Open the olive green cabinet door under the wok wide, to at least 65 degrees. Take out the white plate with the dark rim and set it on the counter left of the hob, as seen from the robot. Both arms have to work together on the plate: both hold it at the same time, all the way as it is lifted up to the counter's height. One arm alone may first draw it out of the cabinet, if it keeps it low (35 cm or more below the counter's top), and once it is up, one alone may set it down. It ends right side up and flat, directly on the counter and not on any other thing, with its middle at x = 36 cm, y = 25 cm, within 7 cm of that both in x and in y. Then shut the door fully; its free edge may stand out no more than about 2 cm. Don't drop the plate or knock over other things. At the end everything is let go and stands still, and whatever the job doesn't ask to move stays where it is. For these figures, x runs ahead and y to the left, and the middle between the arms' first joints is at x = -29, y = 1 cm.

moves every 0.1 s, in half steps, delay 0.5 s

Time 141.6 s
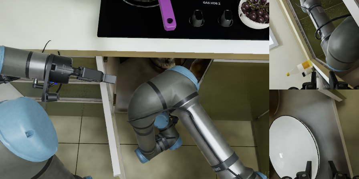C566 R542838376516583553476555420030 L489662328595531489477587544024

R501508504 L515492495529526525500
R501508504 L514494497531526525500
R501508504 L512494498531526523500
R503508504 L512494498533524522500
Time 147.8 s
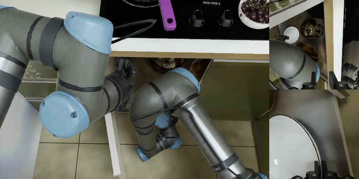C566 R542842377514583553479555419006 L500654326532573560509435575024

R494490477500488500494
R494492477500488500494
R497496474500486500494
R495494474502486500494
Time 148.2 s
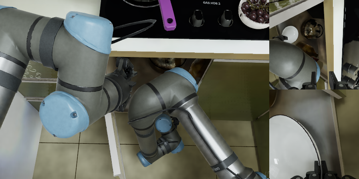C566 R540839372510584554485555418006 L500654326532573560509435575024

R497496474500486500494
R497498474500486500494
R499498472500484500494
R501500471500484500494
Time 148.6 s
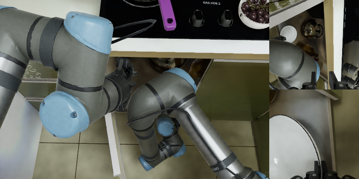C566 R539837369506584555491555417006 L500654326532573560509435575024

R501500471500484500494
R503500471500480500494
R503500473500484498494
R505500475498482498494
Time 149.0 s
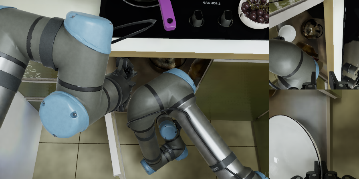C566 R539836364501583555499556417006 L500654326532573560509435575024

R505500473500480500494
R507500474500482500494
R509500474500482500494
R511500471500482500494
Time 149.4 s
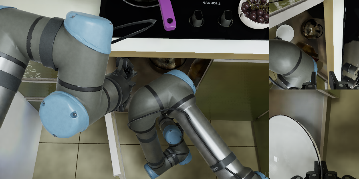C566 R539836359495583555508555417006 L500654326532573560509435575024

R509500474500482500494
R512500475500482500494
R514498477500480500494
R514498479500482500494
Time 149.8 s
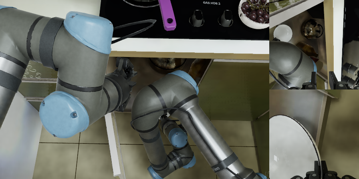C566 R540835354488583554518555419006 L500654326532573560509435575024

R516498479500482500494
R518498476500480500494
R518498478500482500494
R516498479498482500494
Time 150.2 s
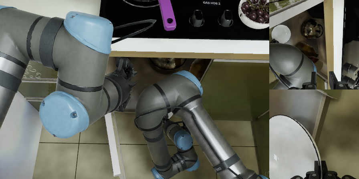C566 R542835351482583553527555421006 L500654326532573560509435575024

R521498480500480500494
R519496482500480500494
R517496483500480500494
R519496480500480500494
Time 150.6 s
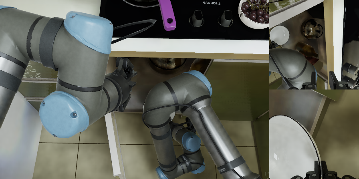C566 R545834347476583550536556425006 L500654326532573560509435575024

R517496484500482500494
R517496484500480500494
R519494482500478500494
R519494484500480500494
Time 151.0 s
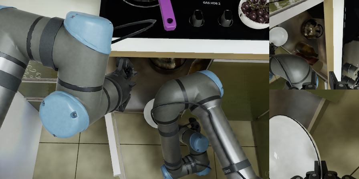C566 R548834344470583547544555429006 L500654326532573560509435575024

R517494484500482500494
R519494484500480500494
R517494484500482500494
R518492486500482500494
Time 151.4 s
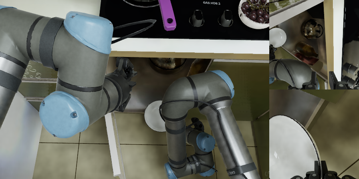C566 R551833341465583542553555436006 L500654326532573560509435575024

R519492484500480500494
R519492484500482500494
R517492484500482500494
R517492484500482500494
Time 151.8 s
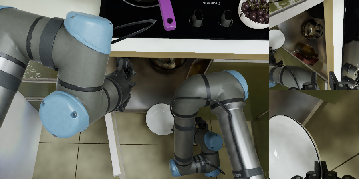C566 R555832338460583537561555443006 L500654326532573560509435575024

R518492486500484500494
R517490484500486500494
R517488483500488500494
R515488485500490500494
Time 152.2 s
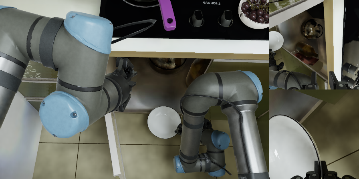C566 R558830335456584533566555449006 L500654326532573560509435575024

R515486483500492502494
R519482480500492500494
R528468474500492500494
R530462474500494500494
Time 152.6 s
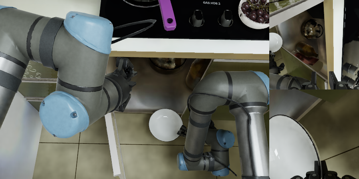C566 R561829332453584529571555456006 L500654326532573560509435575024

R536448475
R538442474500496502494
R540430476500496500494
R542424476500494500494
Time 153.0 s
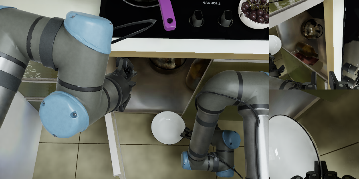C566 R565825329452584526573555460006 L500654326532573560509435575024

R540416476
R541414478
R534412477
R530412476
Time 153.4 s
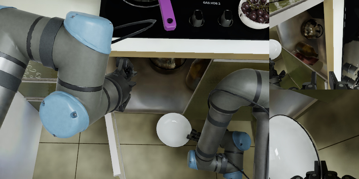C566 R572815324451583525574555461006 L500654326532573560509435575024

R526414475
R524420477502502500494
R521428480
R519436482500504500494
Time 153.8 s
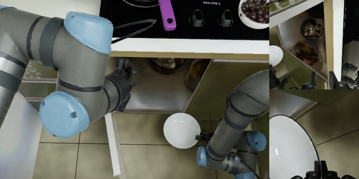C566 R579800320451584524575555462006 L500654326532573560509435575024

R516446487500506500494
R514452489500506500494
R511464492
R511470494500504500494
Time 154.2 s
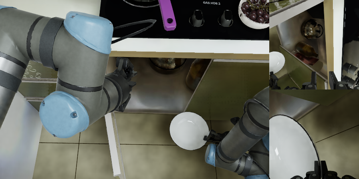C566 R584785316451584525574555462006 L500654326532573560509435575024

R505484495
R502494498
hold
hold
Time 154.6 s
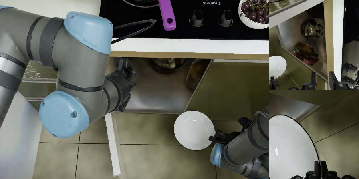C566 R586776313452584526573555460006 L500654326532573560509435575024

hold
L509514506500502500500
L534550520498508502500
L569606534497516505500
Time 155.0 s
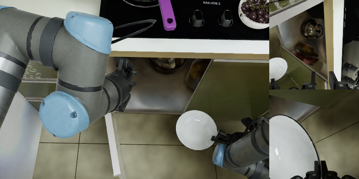C566 R587774313452584527573555459006 L500654326532573560509435575024

L605662539496522509500
L631712526496528513500
L647750501497532515500
L650780465497536517500
L596684468498522511500
L585688443498524511500
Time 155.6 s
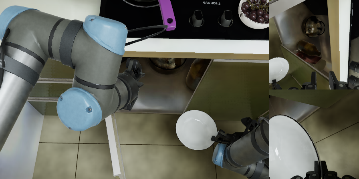C566 R587774313452584527573555459006 L511670332535575556517436575024

L579698422498524511500
L569680424498522511500
L548658422500520510500
L535648418500520510500
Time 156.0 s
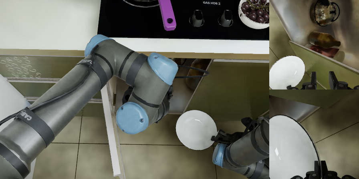C566 R587774313452584527573555459006 L536715329538579547537440571024

L538672397500522510500
L518606432499514506500
L504546467500506502500
L500512492
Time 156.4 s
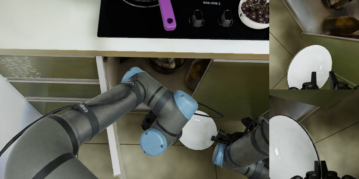C566 R587774313452584527573555459006 L547742318539581543548442566024

hold
hold
hold
L500508502
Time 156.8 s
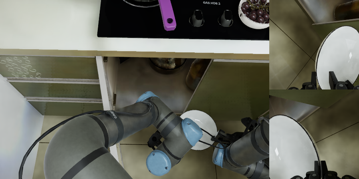C566 R587774313452584527573555459006 L551765304540583538557445560024

L499516504500500502500
L499516504
L501514506
L505512505
L507516507
L505512505
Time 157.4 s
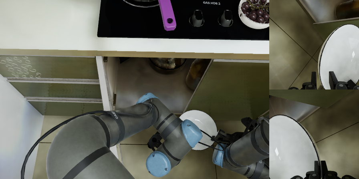C566 R587774313452584527573555459006 L552766304540583538558445560024

L505510505
L505510505
L505510505
L505510505
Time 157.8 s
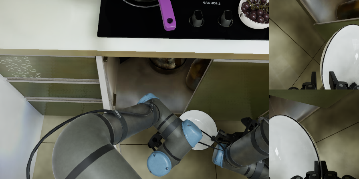C566 R587774313452584527573555459006 L552769305539584538558445560024

L505508505
L503508504
L503506504
L502506502
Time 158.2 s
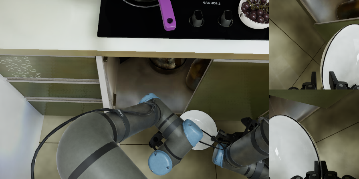C566 R587774313452584527573555459006 L553771306539584538558445560024

L503508504
L500506502
L503506504
L502504502
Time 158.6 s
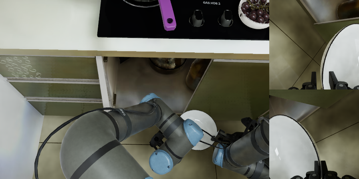C566 R587774313452584527573555459006 L554772307539584539558445560024

L503506504
L502504502
L500504502
L500504502
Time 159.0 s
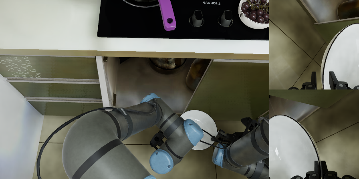C566 R587774313452584527573555459006 L554773307539584538558445560024

L500506502
L503506504
L503506504
L503504504
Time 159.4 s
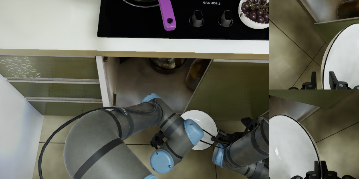C566 R587774313452584527573555459006 L554774307539584538558445560024

L500504502
hold
hold
hold
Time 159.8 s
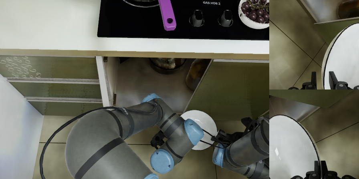C566 R587774313452584527573555459006 L555774308539584539558445560024

L498502500500500500476
L498500500500500500476
L500500500500500500478
L500500498498500500493
L500500500500500500494
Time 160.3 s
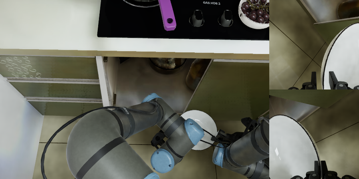C566 R587774313452584527573555459006 L555775308539584539558445560024

L500500500500500500494
L500500500500500500494
hold
hold
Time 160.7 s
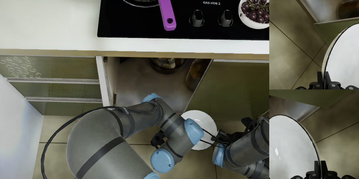C566 R587774313452584527573555459006 L555775308539584538558445560006

hold
hold
hold
hold
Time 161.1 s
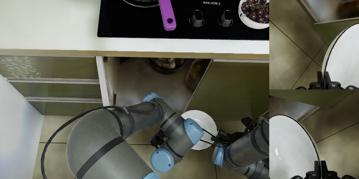C566 R587774313452584527573555459006 L555775308539584538558445560006

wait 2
R500492500 L500494500
R500486500 L500486500
R500472500 L500474500
R498466502 L500466500
R496456503500498502494 L498456500
R496450503 L496450501
R493438503 L494438501
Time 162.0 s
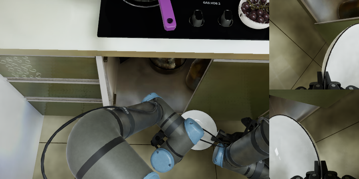C566 R587773313452584527573555459006 L555774308539584538558446561006

R491432504 L492432501502498500494
R484422503 L484422501
R480416502502498500494 L480418502
R474410503 L474410501500498500494
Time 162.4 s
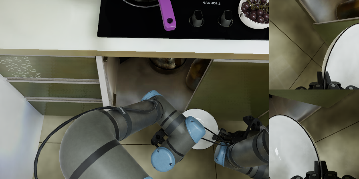C566 R586767313451583526573555459006 L554767308539584538558446561006

R470410504 L470410502
R464410505 L466410502
R462410505500498500494 L464410501
R458412504 L460412502
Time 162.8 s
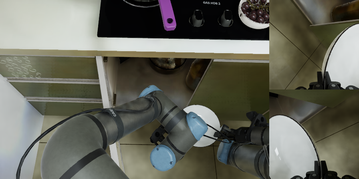C566 R584754313451583526573555459006 L552754308538584539558445561006

R456412504 L458414502500498498495
R454414505 L454416503
R452416505502498500494 L454418503
R450416505 L449418501
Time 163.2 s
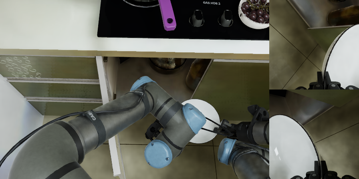C566 R578738313451583526573555460006 L546738308538584539557446562006

R448418504 L447420502502498500495
R444418505 L445420502
R444420505500498500494 L443422503
R442420507 L442422503
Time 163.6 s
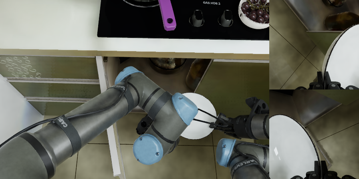C566 R570723314451583525574555461006 L538723308538584539556446562006

R442420507 L442422505
R440424507 L440424505500498500495
R440424507 L440426505
R438426508 L438426506
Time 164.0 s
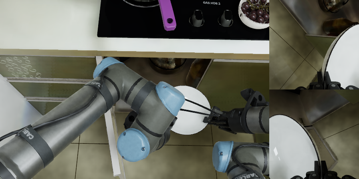C566 R560709314451583525574555462006 L529709309538584540555445563006

R438424508500498500494 L438426506
R436426508 L436426506
R437426510 L436428506500498500495
R437428510 L434430508
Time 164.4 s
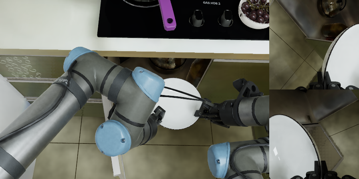C566 R549695316451583525574555462006 L518695309537584540555445563006

R437428510 L434430508
R437430510502498500494 L434432508
R437432510 L436434508
R441440511 L441440509500498502495
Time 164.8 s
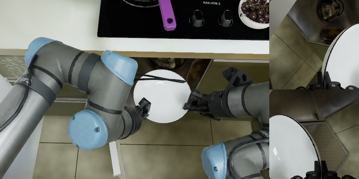C566 R538682317450583524575555463006 L507682310537584540555445563006

R445444510 L443444511
R455452509 L453454509
R459456508 L457458508
R467466506 L465466507
